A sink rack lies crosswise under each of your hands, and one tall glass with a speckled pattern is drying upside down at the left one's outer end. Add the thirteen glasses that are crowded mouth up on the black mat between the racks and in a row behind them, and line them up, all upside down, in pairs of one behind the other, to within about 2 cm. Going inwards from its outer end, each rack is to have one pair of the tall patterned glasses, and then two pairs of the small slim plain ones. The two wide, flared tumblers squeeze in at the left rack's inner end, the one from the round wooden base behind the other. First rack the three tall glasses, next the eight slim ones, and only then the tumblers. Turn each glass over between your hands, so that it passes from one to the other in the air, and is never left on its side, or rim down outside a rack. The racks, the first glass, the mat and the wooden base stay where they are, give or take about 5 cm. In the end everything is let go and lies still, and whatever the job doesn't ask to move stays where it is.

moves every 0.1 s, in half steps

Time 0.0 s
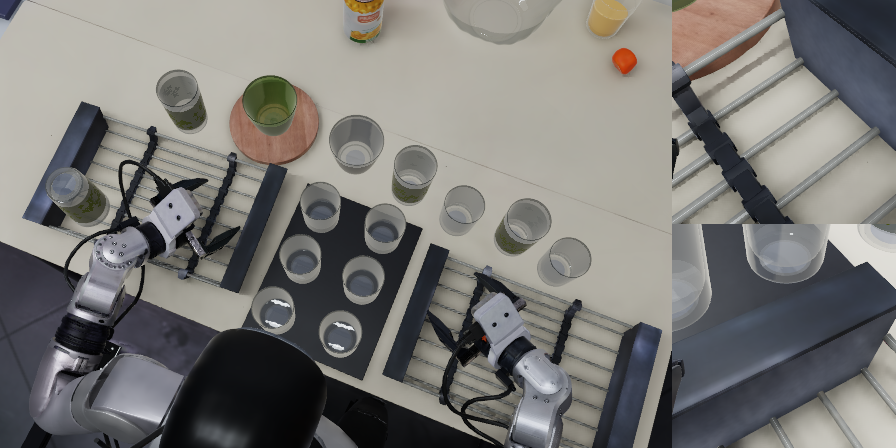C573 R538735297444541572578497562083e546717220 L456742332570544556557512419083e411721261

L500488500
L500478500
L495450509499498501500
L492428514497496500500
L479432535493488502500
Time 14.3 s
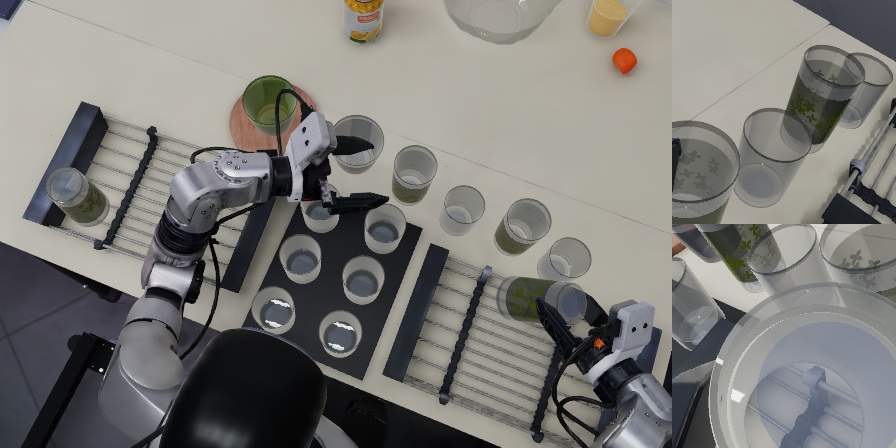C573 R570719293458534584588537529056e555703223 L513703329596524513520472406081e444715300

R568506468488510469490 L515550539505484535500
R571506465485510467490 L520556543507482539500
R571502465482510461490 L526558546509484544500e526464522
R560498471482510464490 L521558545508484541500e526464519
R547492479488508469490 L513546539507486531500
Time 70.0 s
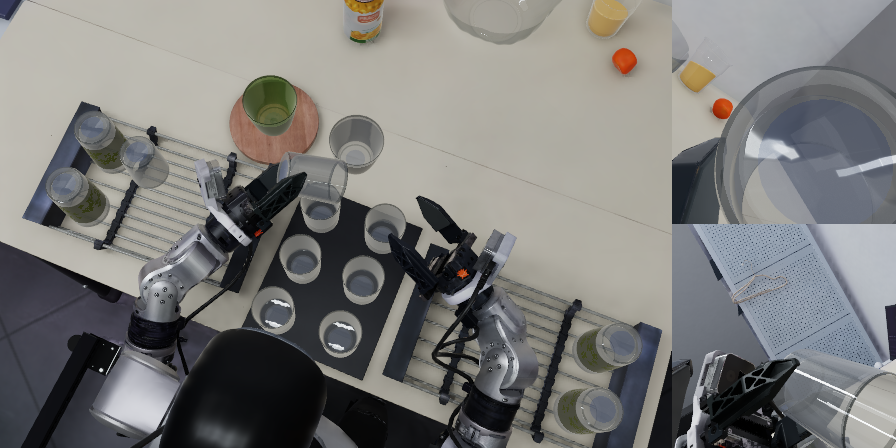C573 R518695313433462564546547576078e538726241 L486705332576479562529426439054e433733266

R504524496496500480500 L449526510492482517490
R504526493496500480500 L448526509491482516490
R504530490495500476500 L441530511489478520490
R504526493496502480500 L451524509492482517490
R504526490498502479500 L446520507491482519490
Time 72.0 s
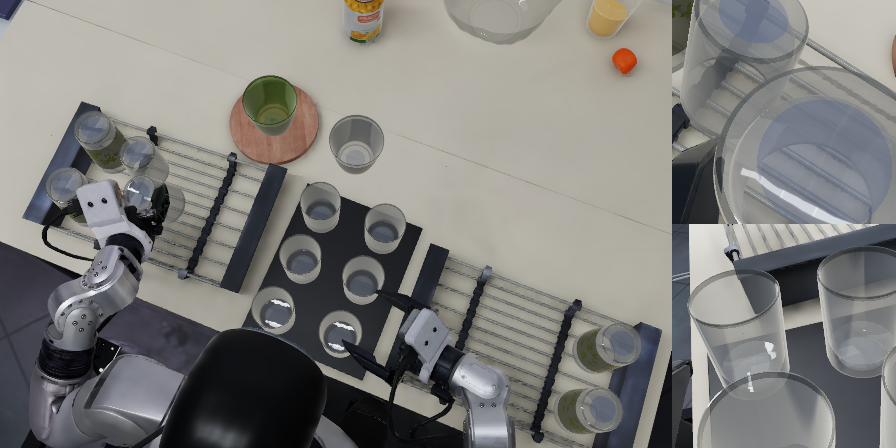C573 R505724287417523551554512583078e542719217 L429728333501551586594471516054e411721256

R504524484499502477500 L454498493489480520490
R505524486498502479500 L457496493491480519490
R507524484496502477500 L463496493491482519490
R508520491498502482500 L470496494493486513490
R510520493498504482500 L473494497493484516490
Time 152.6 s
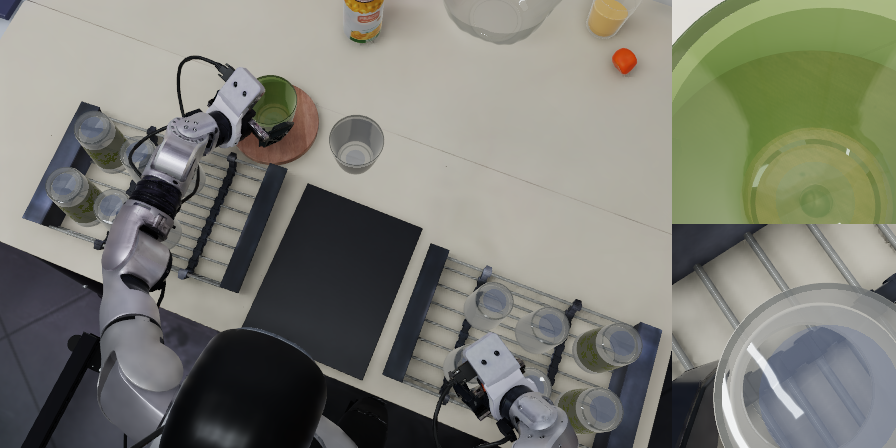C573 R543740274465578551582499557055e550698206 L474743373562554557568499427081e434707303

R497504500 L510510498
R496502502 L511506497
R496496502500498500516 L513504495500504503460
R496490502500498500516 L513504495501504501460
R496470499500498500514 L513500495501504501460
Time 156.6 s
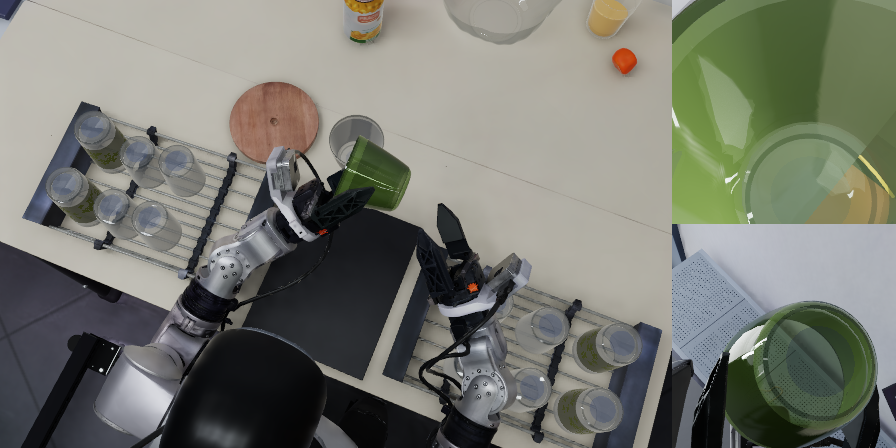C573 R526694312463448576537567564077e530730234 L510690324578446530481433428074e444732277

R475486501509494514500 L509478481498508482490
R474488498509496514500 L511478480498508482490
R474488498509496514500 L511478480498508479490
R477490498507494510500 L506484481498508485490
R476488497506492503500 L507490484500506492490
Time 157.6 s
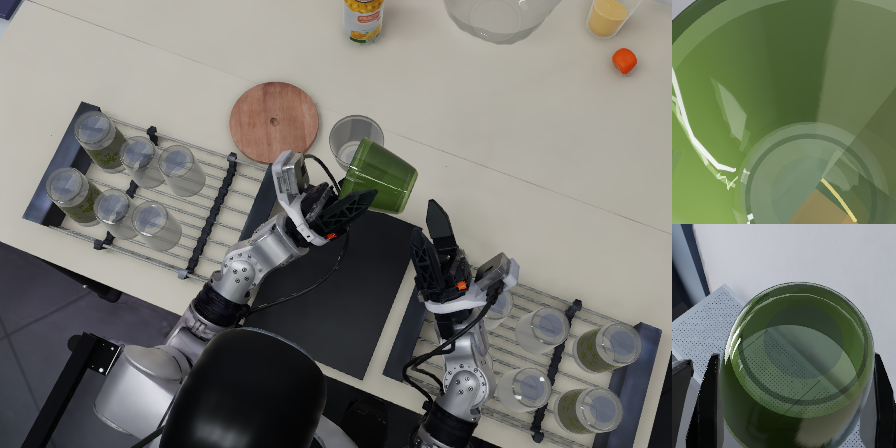C573 R523692312468441574531567567077e525732235 L511687321573438528472435430074e447732276

R489492498 L500494492
R494494497 L498496496
hold
hold
hold
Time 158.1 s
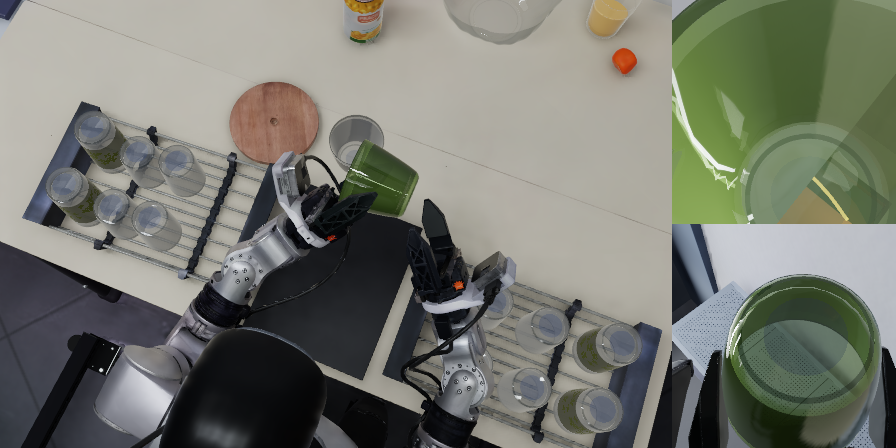C573 R522692312467440573530567568077e525732236 L511686321573437527470435430074e447732276

hold
R490494510
R482486519
R470476532
R463474539
R467480535
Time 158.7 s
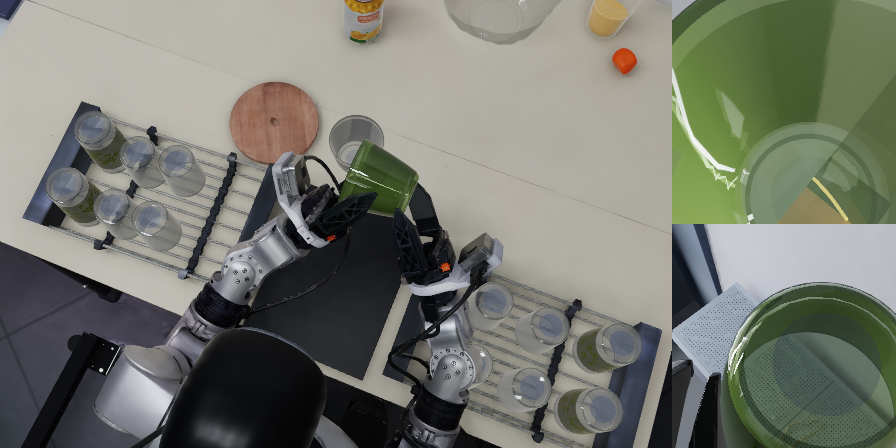C573 R517687317467439572529566569077e524732241 L511686321573437527470435430074e447732276

R475488526
R488496516
R495500509
R500504506499500499460
R499504504500500500460
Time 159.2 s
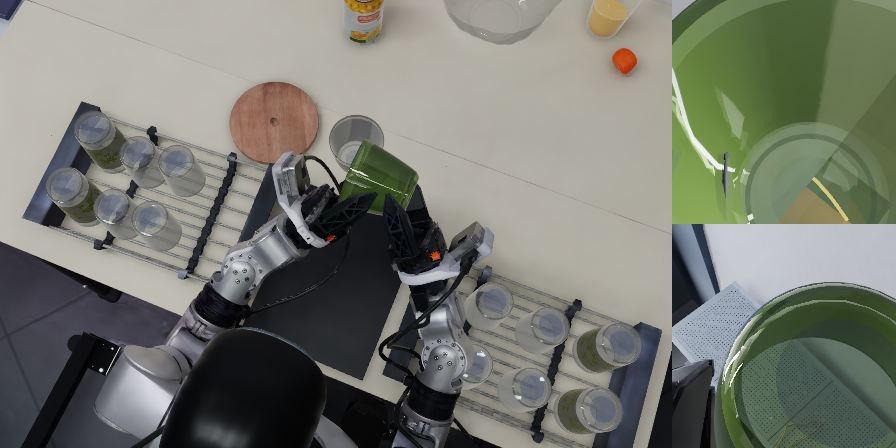C573 R515686319467440573529566569061e522732244 L511686320573437527470435430074e447732276

R499502504500500500460
R499500501500500500460
R499500501500500500460 L500504500499498501514
R500500500500500500460 L500506500499498501509
L495520487499498501508
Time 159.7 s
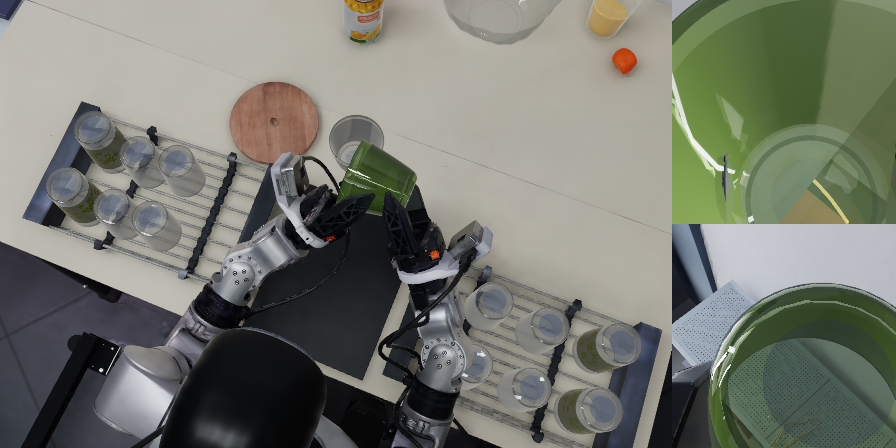C573 R515686320467440573529567568058e522732244 L511687321572437528470435430081e447733275

L491534472
R504498498 L480544465
R504498498 L473544464
R508500497500500494490 L453530486507496510500
R511500494498498487490 L437520506511492521500
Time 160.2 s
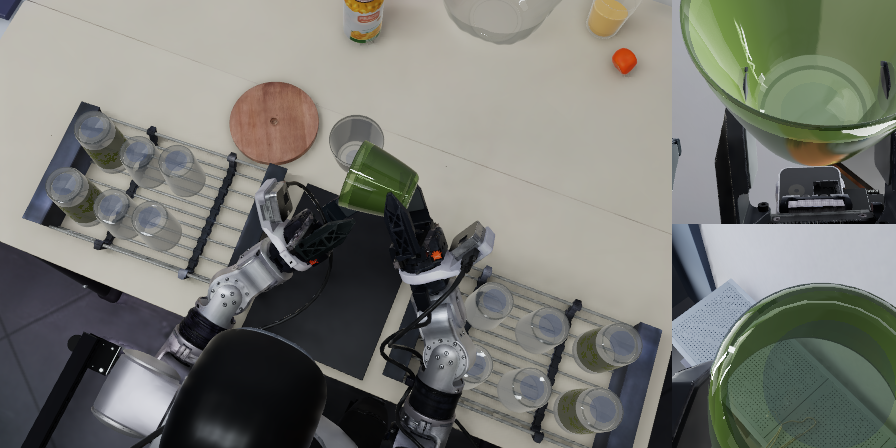C573 R516686320466441573531566568058e524731244 L504695316574439529473434430082e440734268

R508504494496494477490 L426506524512488525500
R504504496496492472490 L422500531509486525500
R501506499496492472490 L426496532508486524500
R496508502495494473490 L423496535507486525500
R492510503495494473490 L421496538508484524500
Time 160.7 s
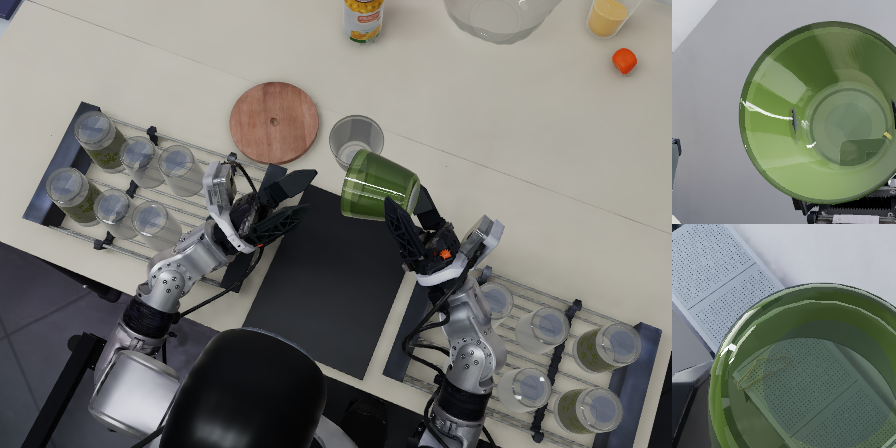C573 R515687319450452572540561568058e532728244 L489696322582453532494436423082e425730270

R487512505496494472490 L418498538508484524500
R481516509495494470490 L416496540508484524500
R475518512495494470490 L415498541507484525500
R472518512495496468490 L414496543508482527500
R469520515495496468490 L412494541509482525500
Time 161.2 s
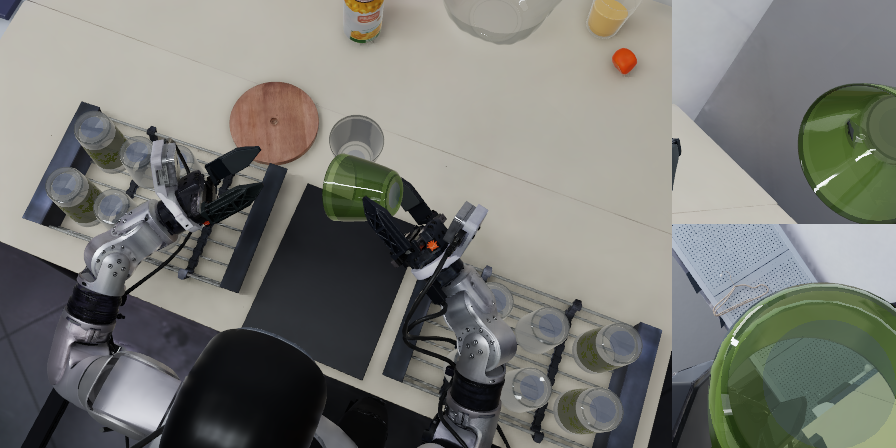C573 R509691321437467570549553569058e537724247 L473696330587468538513442420082e413721271

R465522517495496468490 L409492541509482525500
R464520515496496469490 L411492540509482525500
R464524518495496470490 L409490538509482525500
R460526520496498469490 L407490539511482527500
R458526521496496469490 L407490539509480528500
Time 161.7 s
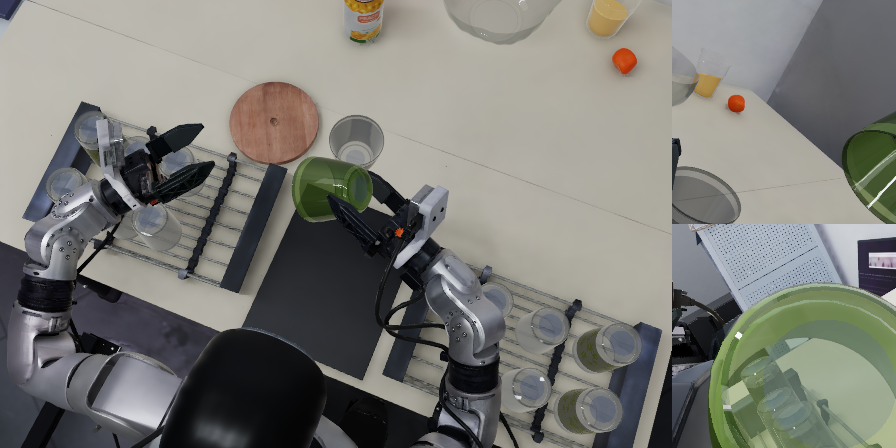C573 R499695323427485567556543571058e539721252 L456696337587481545531450419082e406712272

R456530524495498468490 L407488539511480529500
R453528524495498468490 L405486537511480529500
R451530526495498470490 L406486536512480528500
R449532529495498468490 L403484533511480529500
R444534530495496465490 L403480533514478532500
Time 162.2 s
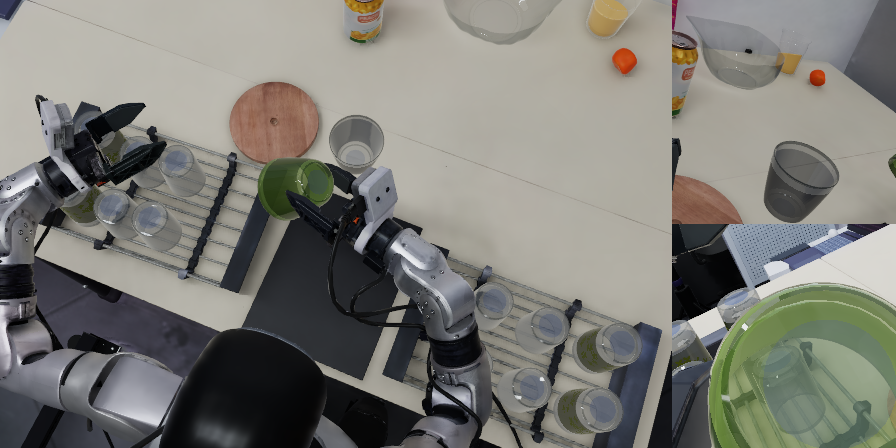C573 R486702327422506562561532573058e537717261 L439695343585496553548463420082e402703273

R456528527495498470490 L420480527512480528500
R456530527495498470490 L427480522512480528500
R452532531495498468490 L430480519514480532500
R459526530498500470490 L440478518514482529500
R459530530496500469490 L445480515515482528500
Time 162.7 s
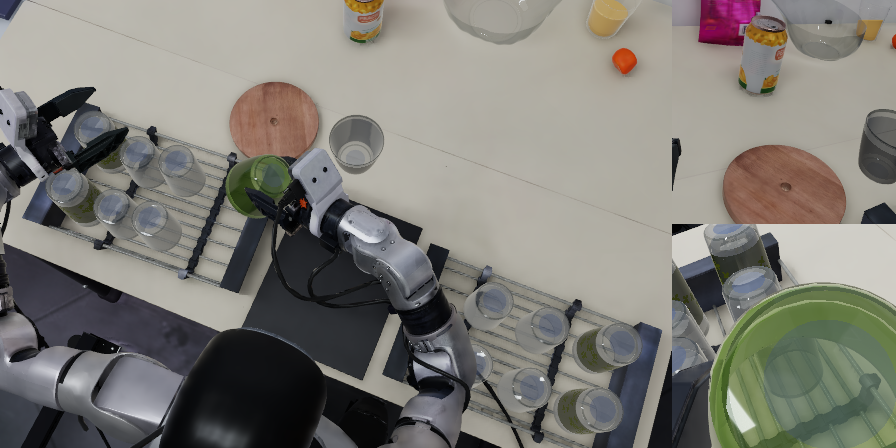C573 R473709331422527556562520576058e531710271 L427694347578509562563479425082e400696273

R453532533496500466490 L450480513515482531500
R459524530496500472490 L457480511512484528500
R463526528496500472490 L466478510512486522500
R469524531498502473490 L473480508511488518500
R466520531499500475490 L478482506509488517500
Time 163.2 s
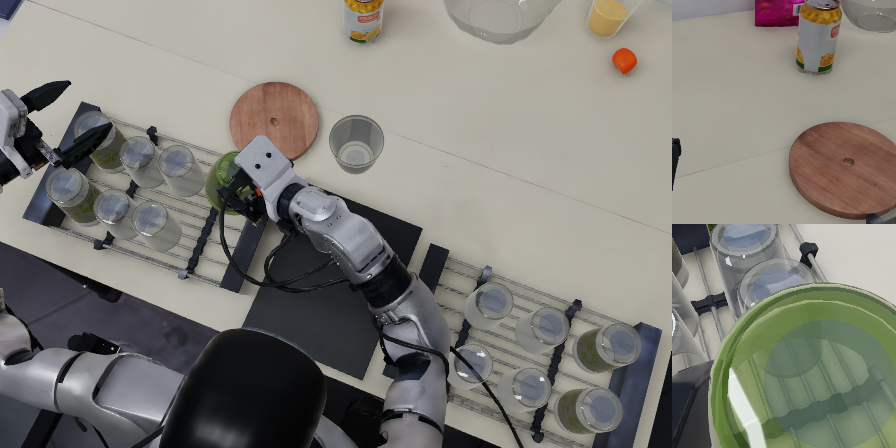C573 R461715335427546551561509579058e522703278 L421693349571517569570494429082e399694272

R478514526499502483490 L480482506508490512500
R485508525500502486490 L485482505506494508500
R489504523501504487490 L487484505506496505500
R488500522502504489490 L489484503504496504500
R489500517501502493490 L489486503504496504500
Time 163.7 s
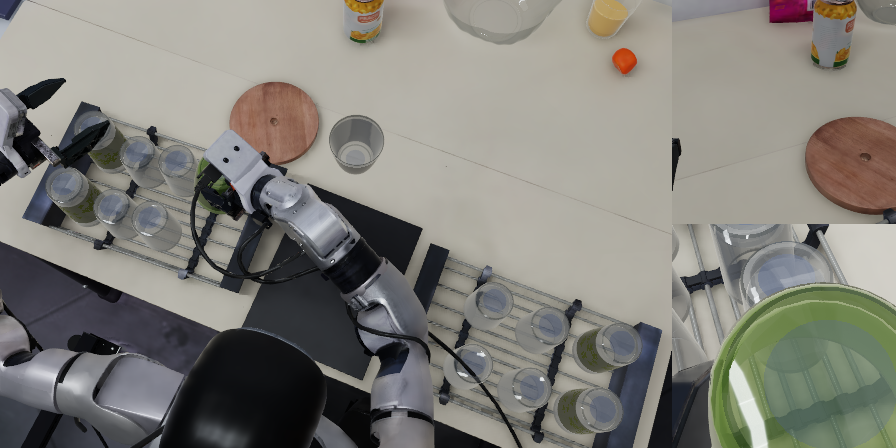C573 R455719337432555548560503580058e514697281 L420693349569518571572497431082e399693272

R494498519503502494490 L489486503504496504500
R495496520503504494490 L490490502
R492496517503504494490 L494494500
R495494517503504494490 L497496500
R499494516504504496490
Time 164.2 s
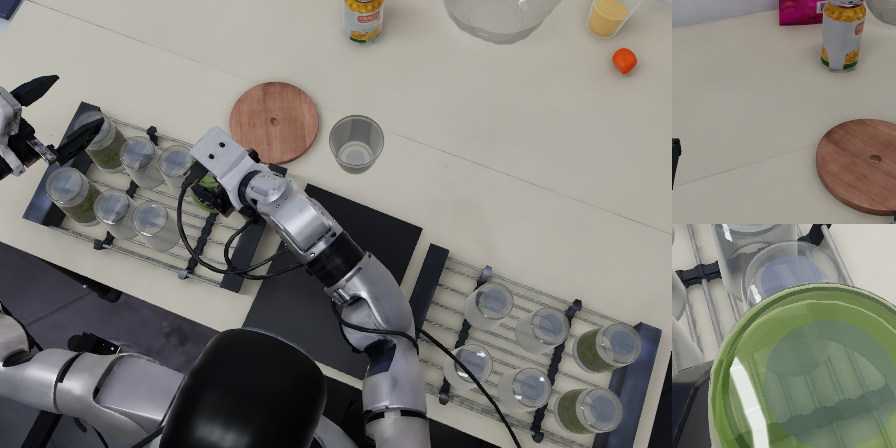C573 R453720338435559547559501581058e510694281 L419691349567517572573499432082e399693272

R503492514
R505490513
R505488513
R505488513
R503488511
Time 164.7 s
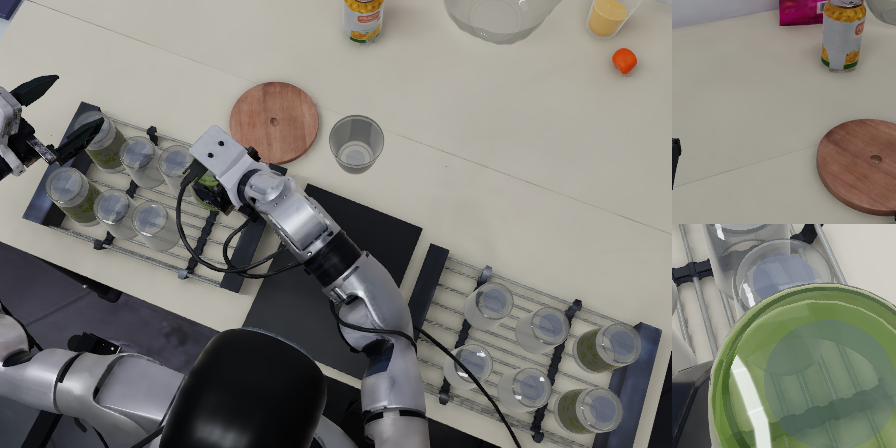C573 R453720339436560548560500580058e509694282 L419691349567517572573500432082e399693272

R503488508
R502492504
R502494504
R501496501
hold
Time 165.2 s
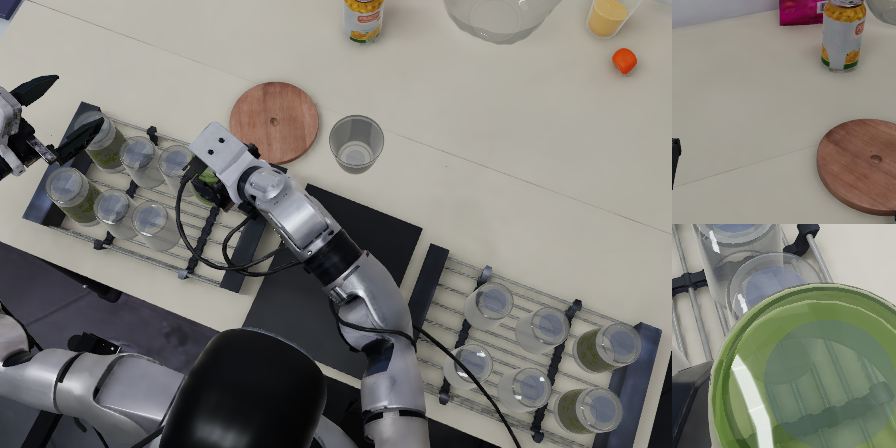C573 R453719340436559549560499580058e509694282 L419691349567517572573500432082e399693272

hold
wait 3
R500518500
R500532500
R500556503
R500572503
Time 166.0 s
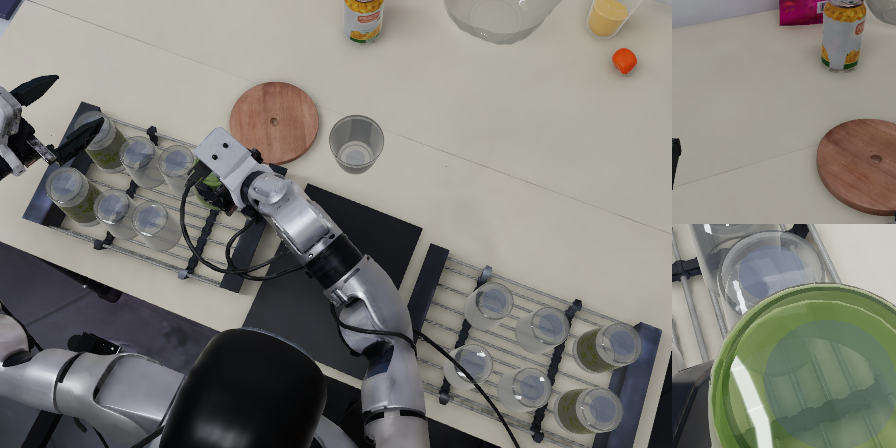C573 R453723340436559550561500579058e510696281 L419691349567518572573500432082e399693272

R500572503
R500564503
R499554504
R499548504
R497538503
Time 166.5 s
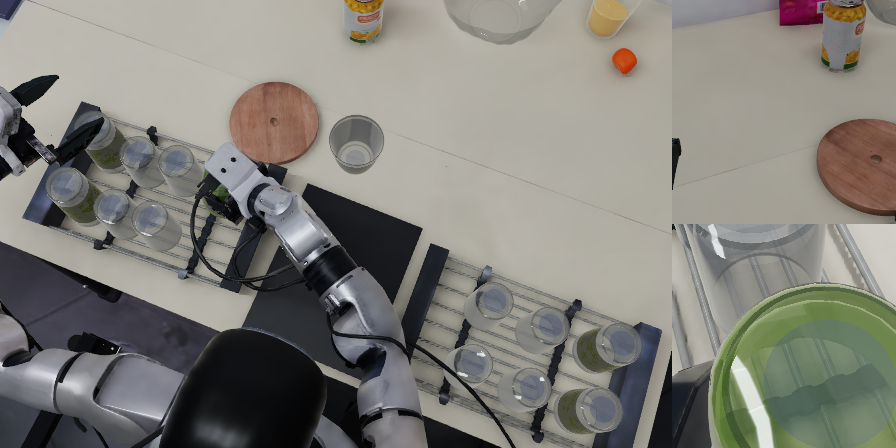C573 R454737341436559550561499579058e507702279 L419691349567518572573500432082e399693272

R500532500
R499522499
R497514497
R497508497
R497506497
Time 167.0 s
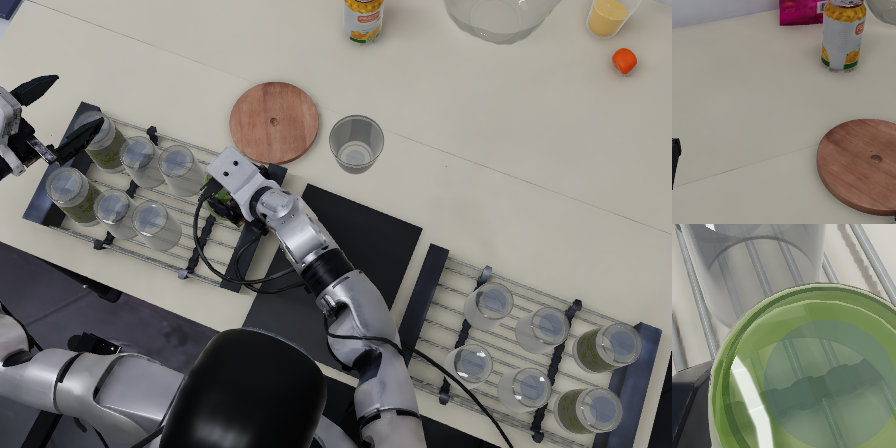C573 R454740341436558550561500579058e506702279 L419691349567518572573500432082e399693272

R497502497500498500514
R497496497500498500513
R497476497499498499511
R498460496
R534448502499506499500
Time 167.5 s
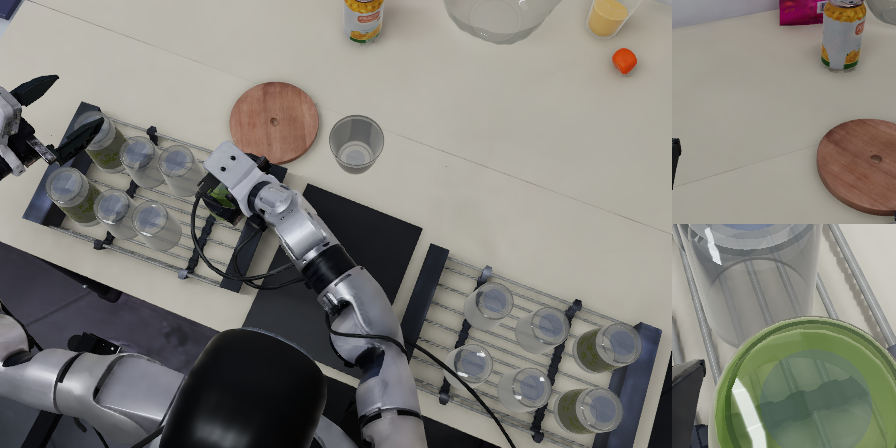C573 R455735342436558551561498579069e508701279 L419691349567518572573500432082e399693272

R565448506499512501500
R581464510500516503500
R572486507499518504500
R571498512499520504500
R551498510500514503500
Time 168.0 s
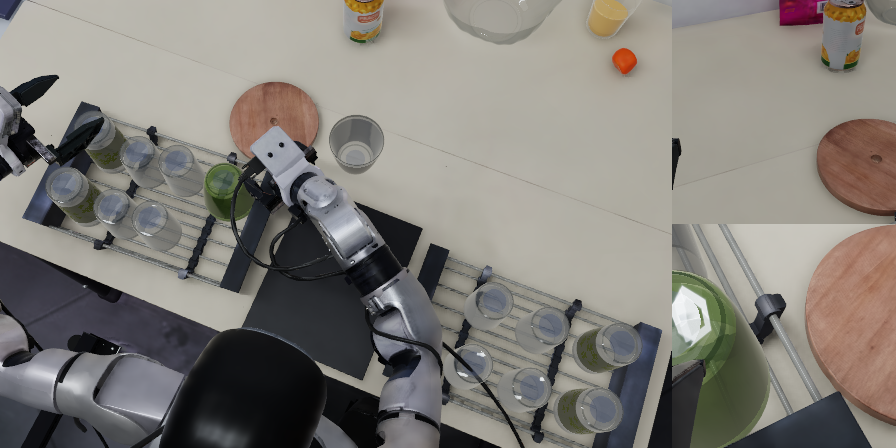C573 R472729346443556560572497570069e520702278 L419691349567518572573500432082e399693272

R554500509500514503513
R564506511500518503513
R580510514500522503508
R551506510500514503500
R553502505502516504500
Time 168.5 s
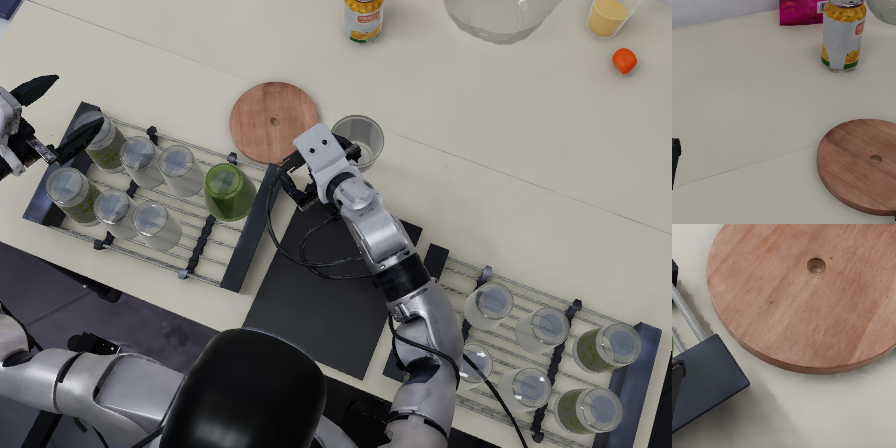C573 R486730348451555568580497560082e527705276 L419691349567518572573500432082e399693272

R564500505502520504500
R574502503502522504500
R562498498502522504500
R551496493502522504500
R541494492502520504500
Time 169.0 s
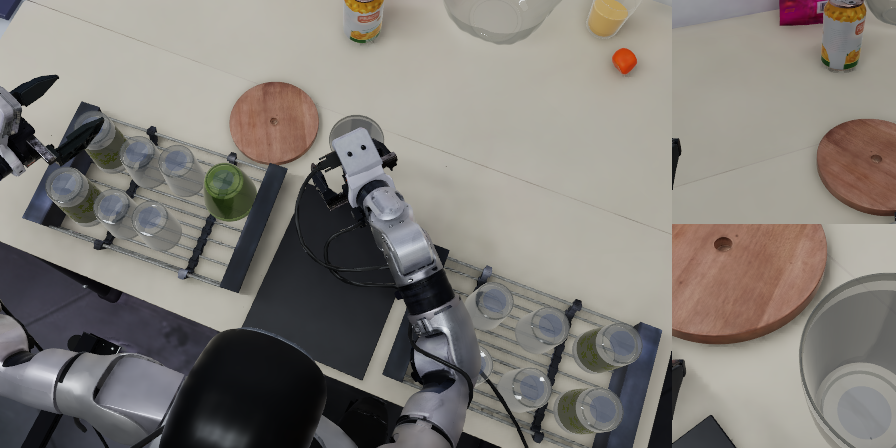C573 R499730349462552576589498546082e532708271 L419691349567518572573500432082e399693272

R531494493500514503500
R527494492500514503500
R522496491500514503500
R518498489500514503500
R517498491501514501500
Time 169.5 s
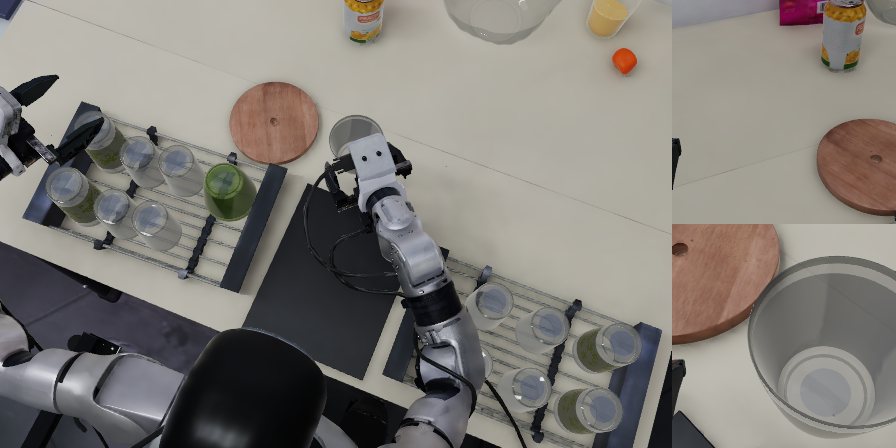C573 R505729347470550581593498536082e534711269 L419691349567518572573500432082e399693272

R515498490500512503500
R514498488500514503500
R511496488500514503500
R508500491499510501500
R503502494
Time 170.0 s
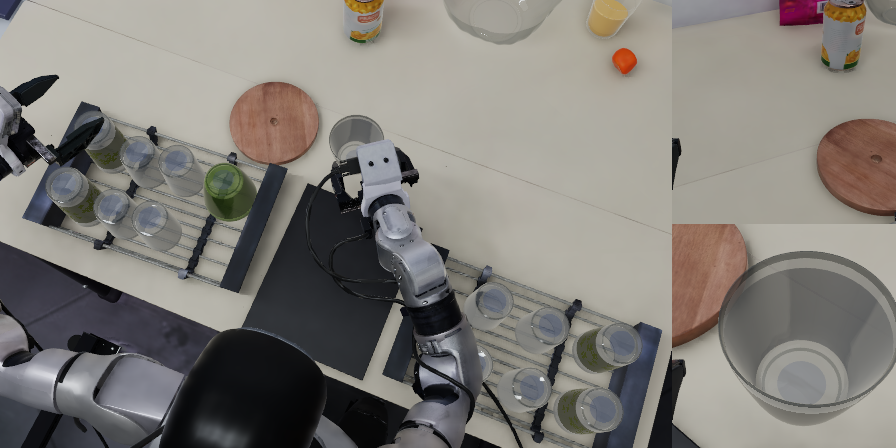C573 R508727346477548584596499527082e533713267 L419691349567518572573500432082e399693272

R498504496
R497506497
R496506496
R497504497
R500504497
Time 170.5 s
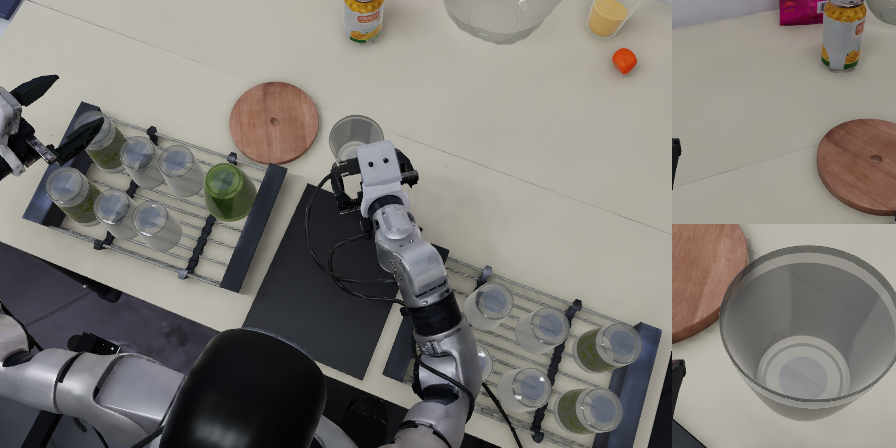C573 R508728346477549584596499527082e533713267 L419691349567518572573500432082e399693272

hold
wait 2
R499520504 L501500499497502497500
R497538509 L503500500497504494500
R496560521 L507502498495508490500
R497572530 L510504498494510489500
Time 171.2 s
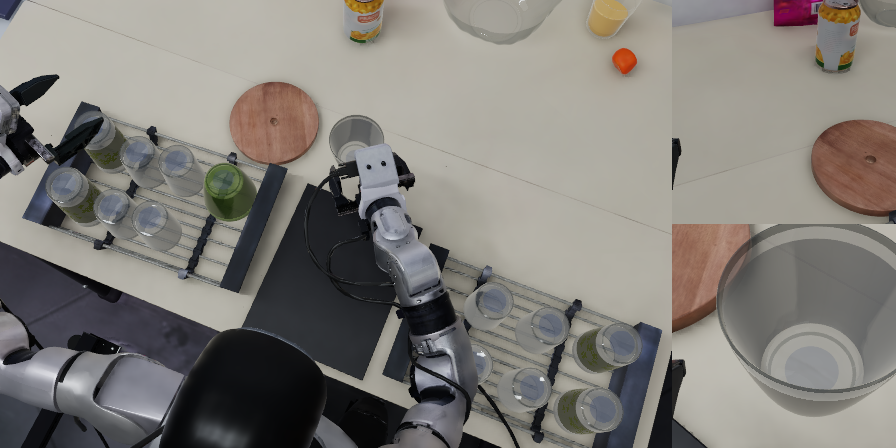C573 R506735347476549584596501527082e531714267 L419691349569517570572497430082e400693273

R498566528 L511502497495510487500
R496560537 L514502497495512487500
R492554547 L518502495495514485500
R492540550 L525504493494514483496
R500526541503500494500 L529504492492514482500
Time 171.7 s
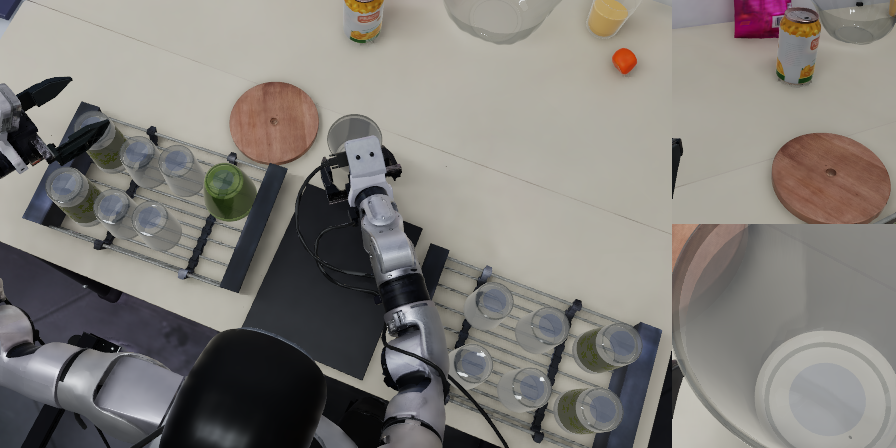C573 R503745355476549584596502527082e523713272 L421691349575513564566490425081e400693275

R504514525 L534504490494516480500
R506508514 L538506489492516479500
R504502507 L541508486492516479500
R500498506 L546506486491518481500
R499496504501498496460 L549504486491518481500
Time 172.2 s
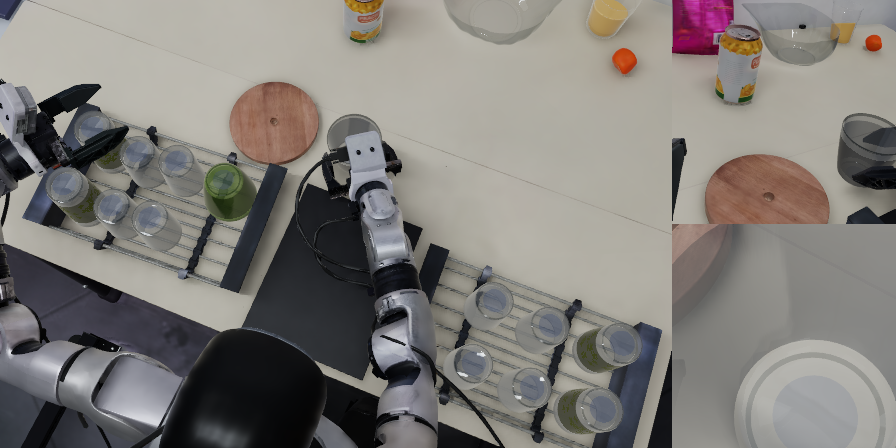C573 R504748358477550584597501526076e519709275 L430692347584505555554478419078e401696276

R499496504501496496460 L553504484491516481500
R499490504501496496460 L557506482491516481500
R499484504501498496460 L562502481494516480500
R497460503503498497460 L564500481494518480500
R494434503 L566502479492518479500
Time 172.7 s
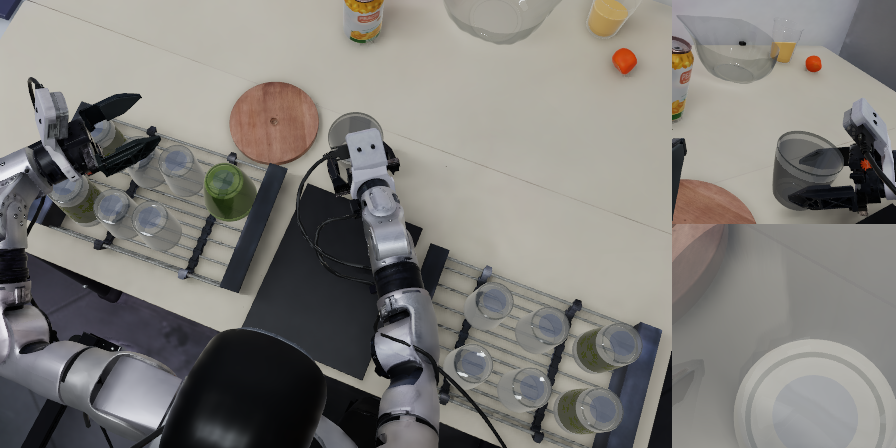C573 R505745358478551583596499526070e521709275 L441693343589496545542468415078e402700277

R494414500510496512490 L566502479492518482500
R490408496515494522490 L564502478492516482500
R491430497513496521490 L546500483494512486500
R490434496518494525490 L547498481495512485500
R496436493519494532490 L553498481494514483500
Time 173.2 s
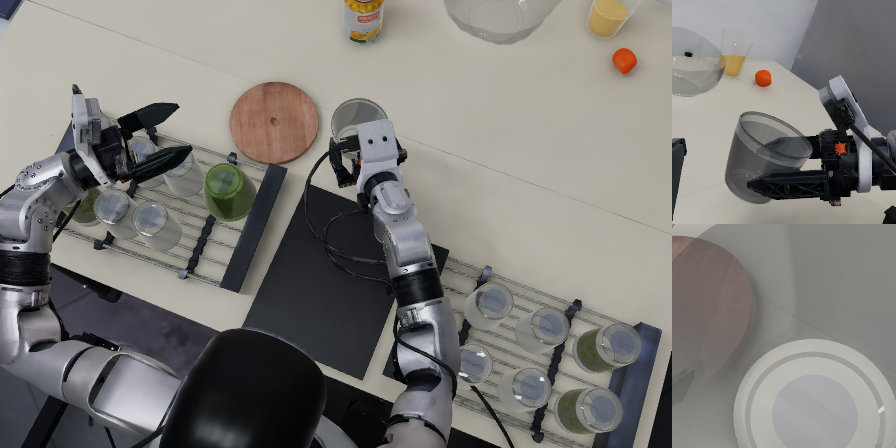C573 R505733357470541586595510529070e527711272 L452693340592488538531461413078e404705277

R501432487525494540490 L563498477494518480500
R501430484528494543490 L566498477492518482500
R501430476531494543490 L566498474491518481500
R503424470531494543490 L567498472491518481500
R504418466531494543490 L567498472491520481500
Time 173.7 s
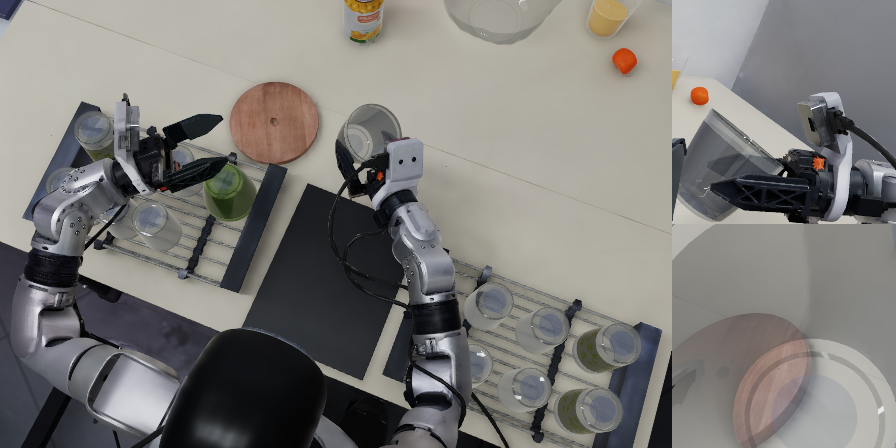C573 R506725352459520589589531533070e531717265 L464693337593479530518455413078e408710279

R504416463531494543490 L567496472492520482500
R506416459531494543490 L566496474494518480500
R506418456531494543490 L564496472494518480500
R507416452531494543490 L566494471494518480500
R505418447531494543490 L566492471494520480500
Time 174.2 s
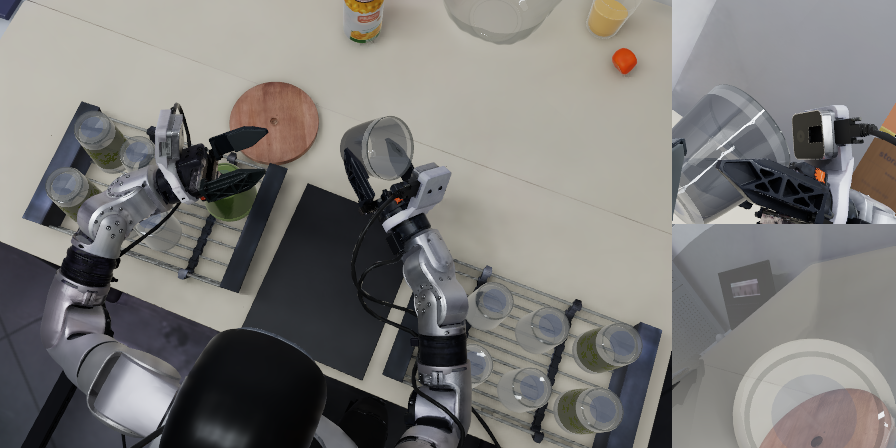C573 R508710342456488589574551544070e531724255 L478692332592468520501449414078e414716282

R502418445531492543490 L566492471494520480500
R502420442531492543490 L564492472494520480500
R502422442531494543490 L558494473494518483500
R501428443528494540490 L551494474495518485500
R501444458521494528490 L538496480497514489500
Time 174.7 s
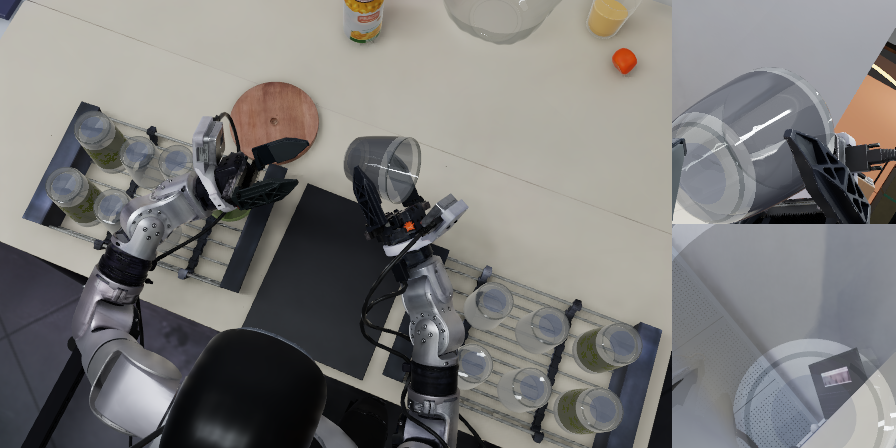C573 R509697331461460583555561556070e527729248 L488691328589457512485446417078e422721285

R499454463518494525490 L532496483497512489500
R499462466518496525490 L529496483497512489500
R499466469516496526490 L528494482498512487500
R498470473515496519490 L522494485500512492500
R498476479513496518490 L519494485500512492500
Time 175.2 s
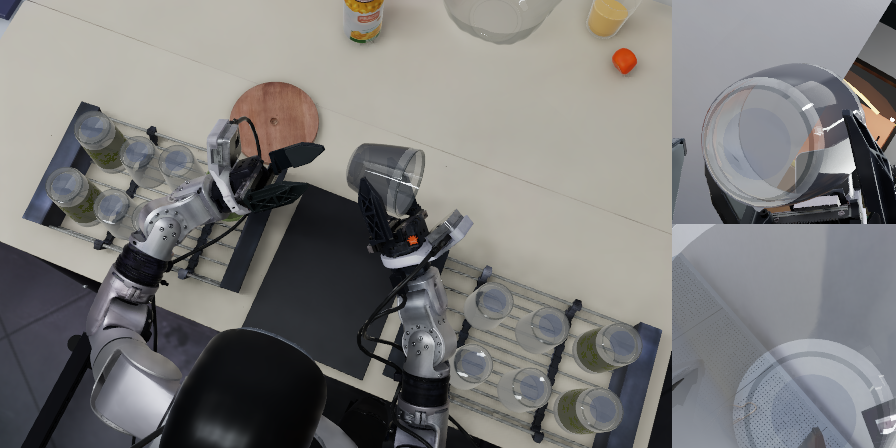C573 R510691326467447578545563563070e524731245 L492691327587451509477445419078e425723285

R496480480512494519490 L519494485500512492500
R496480480513494521490 L519494485498512490500
R496482480513494521490 L519494485498512490500
R495486485510496515490 L515494487500510492500
R494488486509496514490 L515494487501510493500
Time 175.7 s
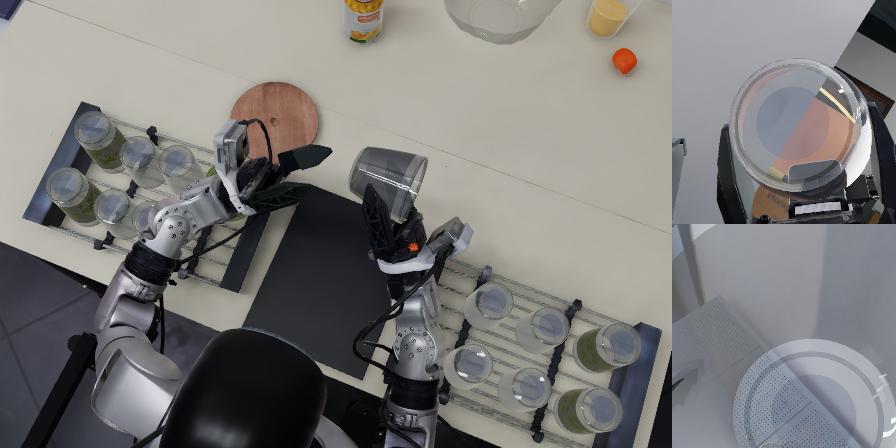C573 R511688323473437573536563568070e520732244 L493691326585447506471445422078e427723286

R494490486510496515490 L515492487501510493500
R492492488508496512490 L515492487500510494500
R491496492504496507490 L514494488501508496500
R490500496 L512494487501506496500
R490498496 L512494487503506497500
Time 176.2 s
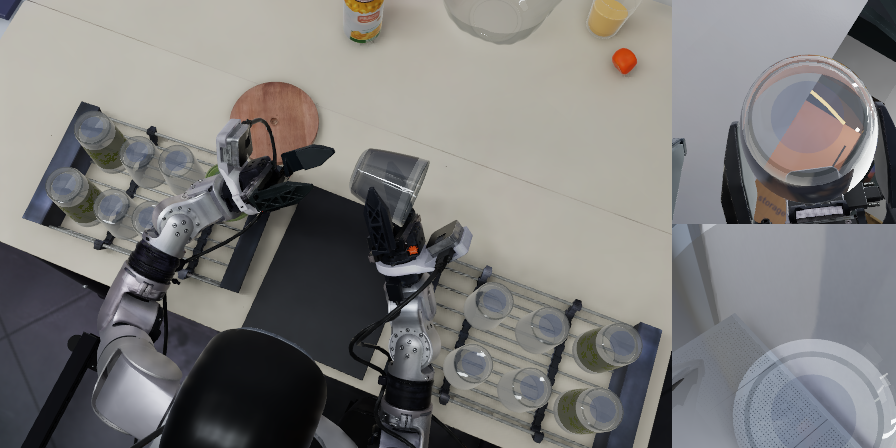C573 R511687322476433571533563570070e519732244 L494691326583445505468445422078e428723287

R490500496 L512492487503506497500
R490500496 L510494490
R493500496 L504496493
R494500497 L503498494
hold
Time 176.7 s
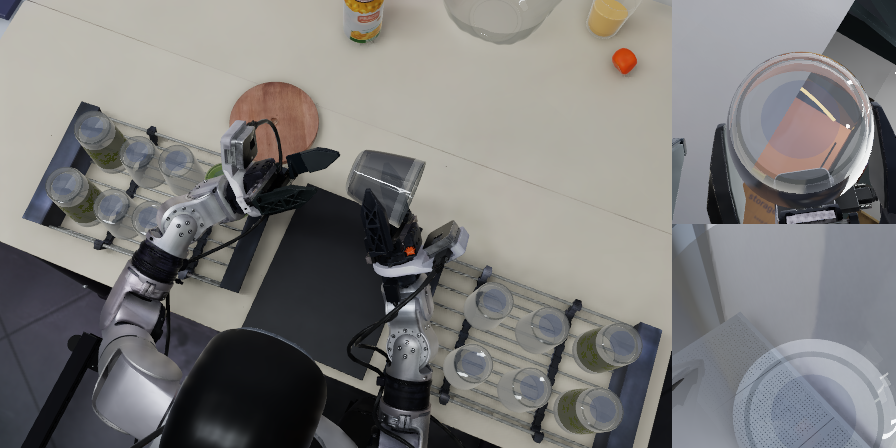C573 R510687322476433570532563571070e518732244 L495690324583444502466447422078e429724287

hold
hold
hold
L517496499
L532490497
L554482493
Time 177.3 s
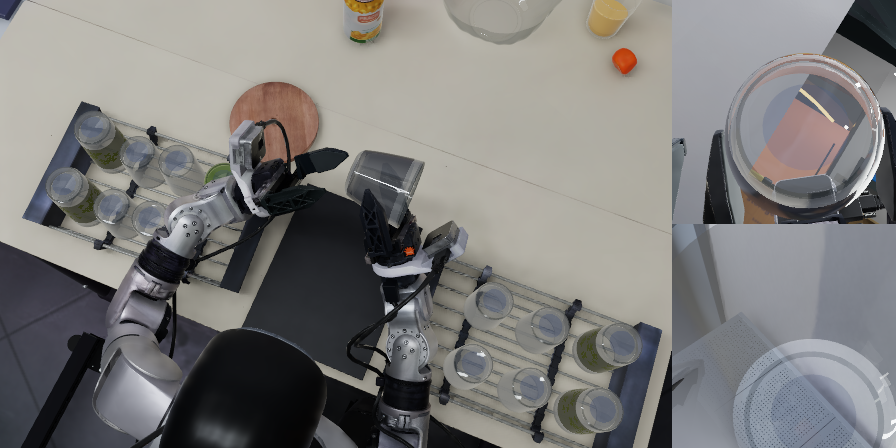C573 R510687322475433570531563571070e518732244 L498689324583444502466446423078e431724287

L563480491
L555484491
L541490494
L523496496
L513498498
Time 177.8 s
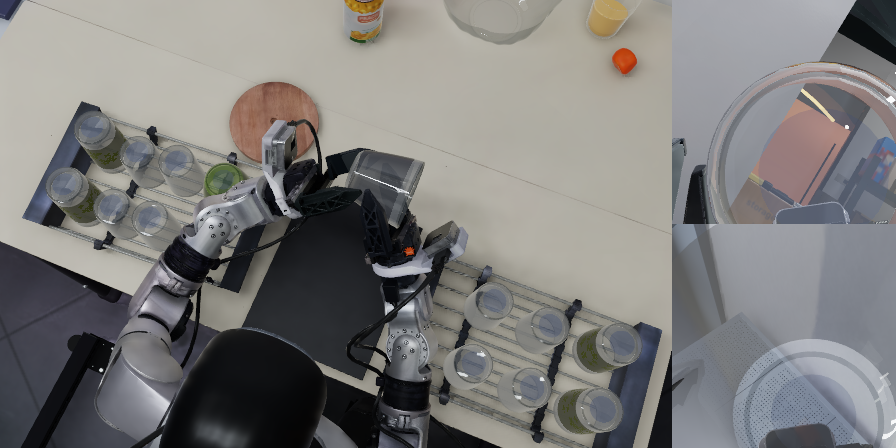C573 R510687322475433570531563571070e518732244 L508686322583444502466447423078e438724290

L504500501500500500460
L503498500500500500460
L501500499500500500460
L500500500500500500460
R499502499500500500514 L500500500500500500460
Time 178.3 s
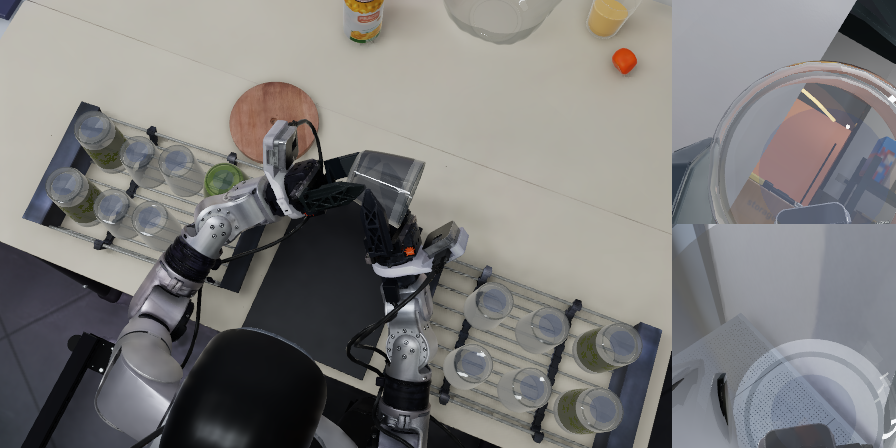C573 R510687322476433570531563571070e518732243 L508686322583444502466447423057e438724290

R498504496500500500513 L500500500500500500460
R494520483500500500512
R489540476
R495550468 L496496502
R500550462 L496496502
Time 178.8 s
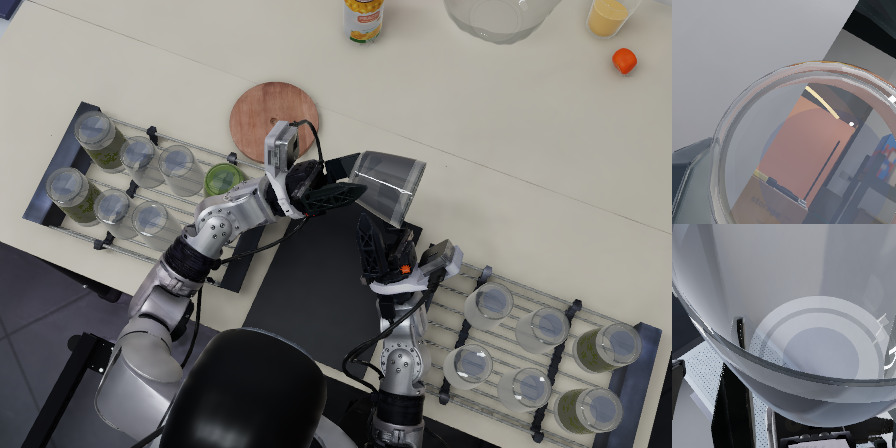C573 R509692316477432569530563572082e517733238 L508687322584445502467446422057e437724290

R520536472492504488500 L485502505503500506490
R538524483488510481500 L475506507508502512490
R548510498482514472500 L459514506514502524490
R554508507478520471500 L451518503519506529490
R547506514478520468500 L442528501522506535490
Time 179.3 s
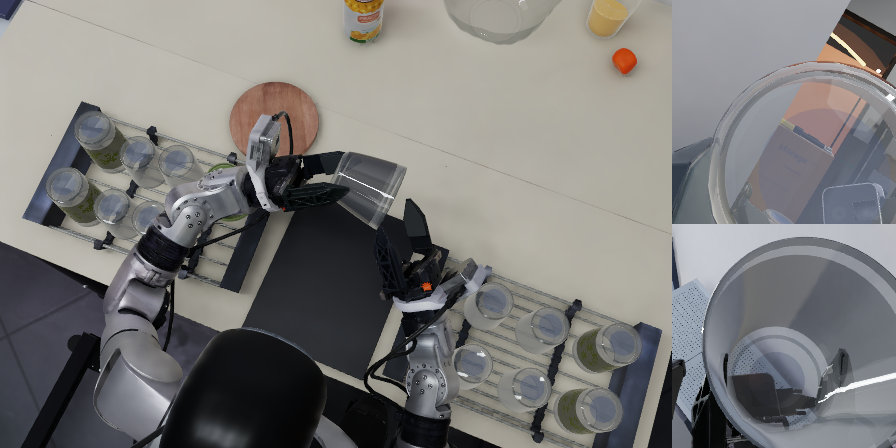C573 R516696314471443577547562563082e523732232 L502691323592461496474449418057e430720291

R542502520478522468500 L442536498523506537490
R539504523478522468500 L438546496523502537490
R539506523478522465500 L435548494523504537490
R529506516484516477500 L455528496516502523490
R530506515484516477500 L453526497518502525490
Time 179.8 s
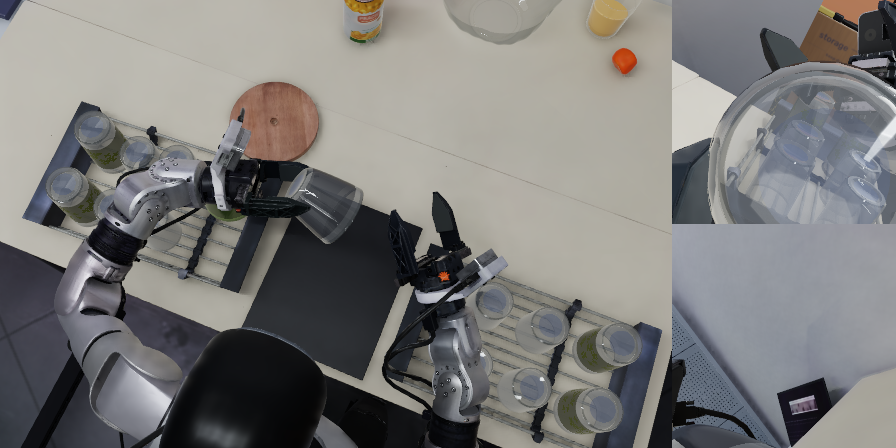C573 R522696317471460587566557549082e532730233 L490702322599488488484455412057e418712290

R534508516481520474500 L445532495521502528490
R532506513485516478500 L452526499518500525490
R533506512484518477500 L452522499519502523490
R537508513482520472500 L443524496524504527490
R539508514479524464500 L426534497527502539490
